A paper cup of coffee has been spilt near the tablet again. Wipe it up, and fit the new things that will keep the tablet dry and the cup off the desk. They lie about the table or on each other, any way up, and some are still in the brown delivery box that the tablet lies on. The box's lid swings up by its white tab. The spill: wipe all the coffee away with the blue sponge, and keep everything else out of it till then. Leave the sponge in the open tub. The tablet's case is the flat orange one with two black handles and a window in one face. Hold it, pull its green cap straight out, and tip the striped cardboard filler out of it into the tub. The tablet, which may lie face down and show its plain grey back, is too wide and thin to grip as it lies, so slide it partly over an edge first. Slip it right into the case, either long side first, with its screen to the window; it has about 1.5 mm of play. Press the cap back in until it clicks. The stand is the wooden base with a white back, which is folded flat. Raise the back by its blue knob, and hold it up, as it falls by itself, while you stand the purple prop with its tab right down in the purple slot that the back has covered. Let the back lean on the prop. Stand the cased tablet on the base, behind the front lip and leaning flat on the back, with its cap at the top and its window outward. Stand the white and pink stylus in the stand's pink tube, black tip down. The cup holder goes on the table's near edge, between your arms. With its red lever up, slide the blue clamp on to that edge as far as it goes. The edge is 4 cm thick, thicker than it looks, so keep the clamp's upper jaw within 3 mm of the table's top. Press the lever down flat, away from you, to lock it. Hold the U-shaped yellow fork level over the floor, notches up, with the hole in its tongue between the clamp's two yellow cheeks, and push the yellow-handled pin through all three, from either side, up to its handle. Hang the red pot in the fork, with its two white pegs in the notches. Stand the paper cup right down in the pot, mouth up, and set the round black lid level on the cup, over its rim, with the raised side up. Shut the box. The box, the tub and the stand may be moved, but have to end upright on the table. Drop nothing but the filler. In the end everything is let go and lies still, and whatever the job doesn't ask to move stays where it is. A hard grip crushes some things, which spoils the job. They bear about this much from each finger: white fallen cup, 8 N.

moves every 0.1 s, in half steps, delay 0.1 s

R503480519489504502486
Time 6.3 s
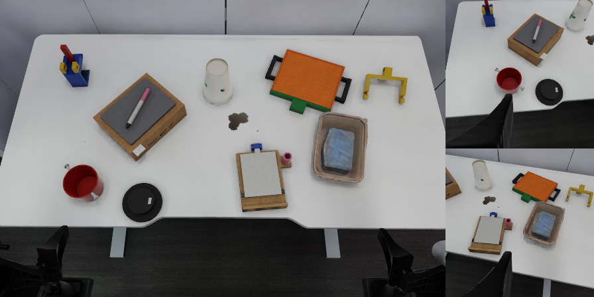C567 R571627275484558580598500519100 L430627271511562578599496489100

R506462537480508505486
R504454561470512508493
R501454577467512508500
R501468567474510507500
R503480570474508504500
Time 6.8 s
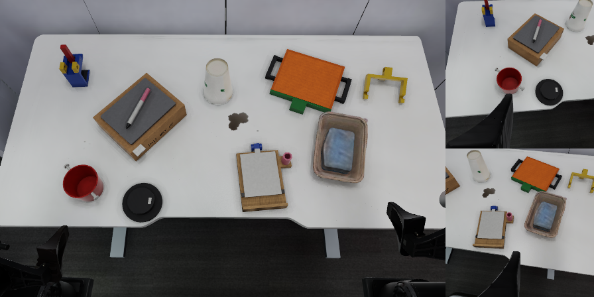C567 R572621282486571569599506514086 L430627271511562578599496489100

R504488577473508503500
R505492581473508500500
R509502585476510500500
R511512587476510500500
R511518590474510501500
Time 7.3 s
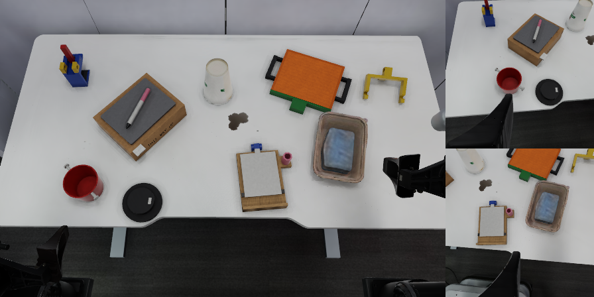C567 R572620296487584553599511507086 L430627271511562578599496489100

R510512569482508500500
R509520567482508500500
R509530570482510500500
R511538579479512500500
R511532563483510499500
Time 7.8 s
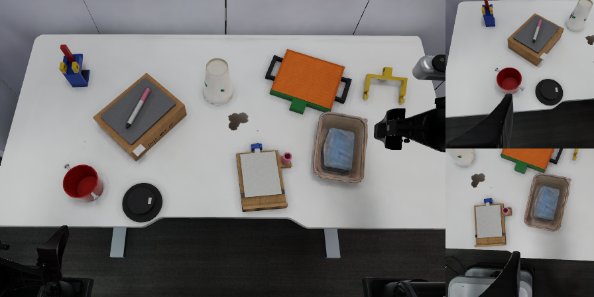C567 R572625310488591539599513500086 L430627271511562578599496489100

R511540560483508499500
R512546562483508499500
R513556569480508499500
R511544554486506499500
R511548552486506499500
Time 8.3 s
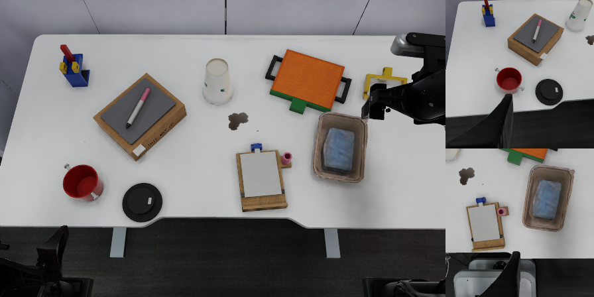C567 R573635322489596525599513494086 L430627271511562578599496489100

R511556552485508498500
R513568556482508498500
R512554543486508499500
R511556539487506498500
R511564539485506498500
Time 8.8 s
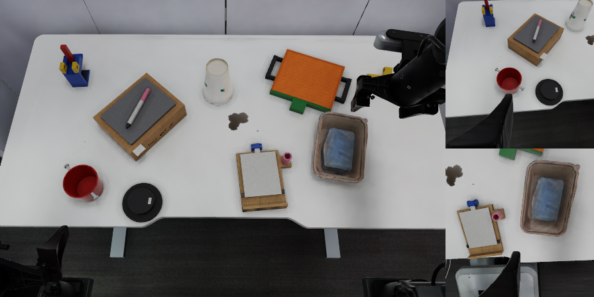C567 R574646330490599513599512488086 L430627271511562578599496489100

R512576543483508499500
R511560533487506498500
R513562529487506498500
R511568528486506496500
R513580529483506496500
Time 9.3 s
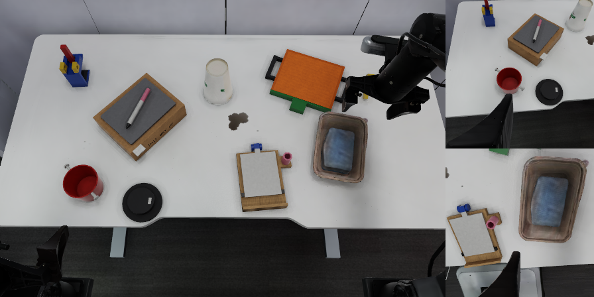C567 R574659336490599502598510484086 L430627271511562578599496489100

R513564521487506498500
R512566516487506498500
R512572516487506498500
R513586518485506498500
R514568512487506498500
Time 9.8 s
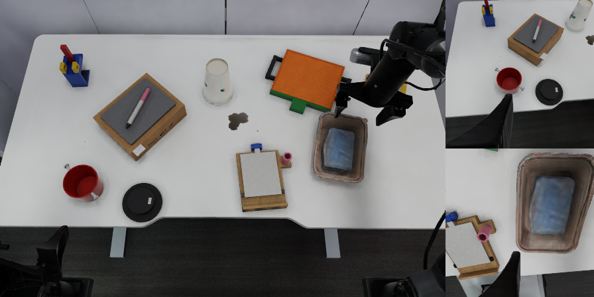C567 R575673339491599492598508480086 L430627271511562578599496489100

R512568508487506498500
R512570505489506497500
R511576503486504496500
R513570502489504497500
R511558501490504498500
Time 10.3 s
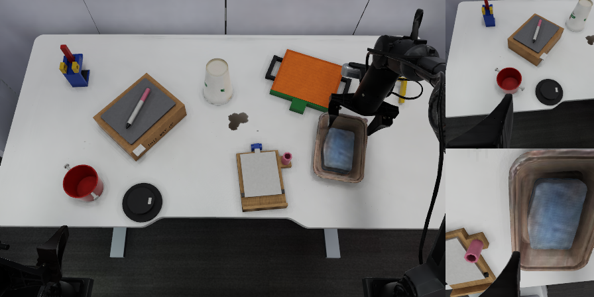C567 R575688340491598483597505476086 L430627271511562578599496489100

R510546499492504497500
R510538499493502498500
R510532499495502497500
R510526499
R510524499496502498500
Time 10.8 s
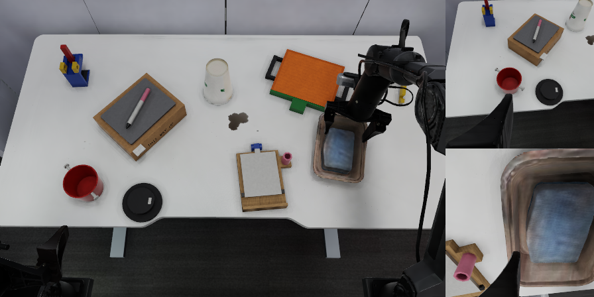C567 R575696340491597478597503475086 L430627271511562578599496489100

R508520500
R506512497
R500504494497500500500
R499502493
R500502494
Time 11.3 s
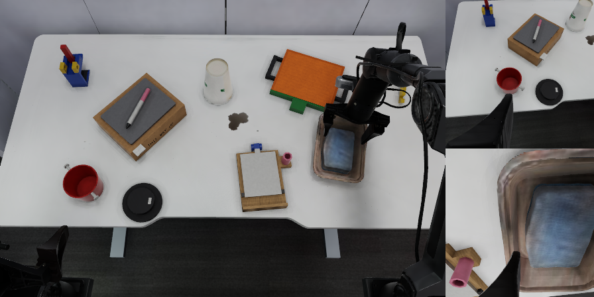C567 R576698339491597477597503474086 L430627271511562578599496489100

R500502494
R500502494
R500502494
R500502494
R500502494
R500502494
R500502494
R500502494
R502502496
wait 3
R495524488496498501500
R493542480
R491542481
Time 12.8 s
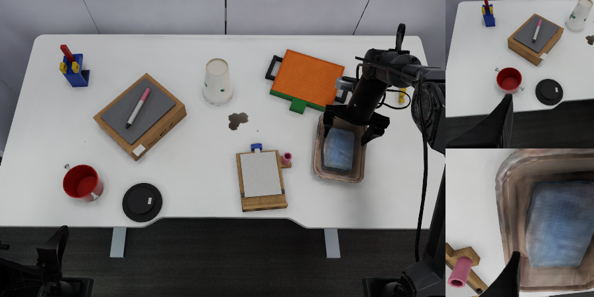C567 R576699338491597475597502474086 L430627271511562578599496489100

R492544485
R492538494
R493530498
R493526498501500501494
R495526497501500501494
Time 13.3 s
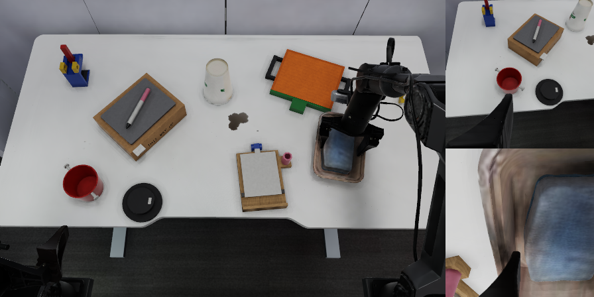C567 R575707335492596474597501475085 L429627271511562578599496489100

R494520500
R494520500
R494520500
R494516500
R501506504
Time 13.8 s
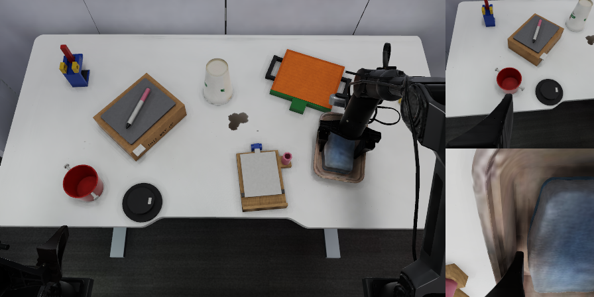C567 R575710334492596474597501474080 L429627271511562578599496489100

R505496509503500500500
R504496510503500500494
R502498509503500500494
R501498510503500500488
R501496510503500500488
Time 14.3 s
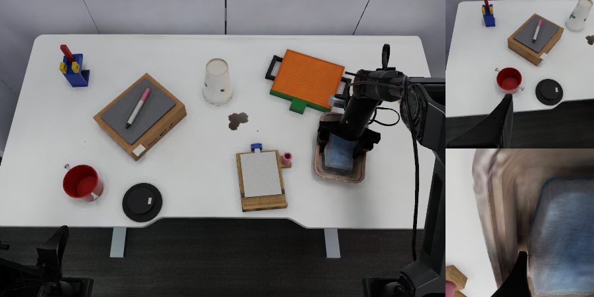C567 R575710334492596474597501474073 L429627271511562578599496489100

R501498510503500500488
R501498510503500500488
R501496510503500500494
R501496510503500500494
R502498509503500500494
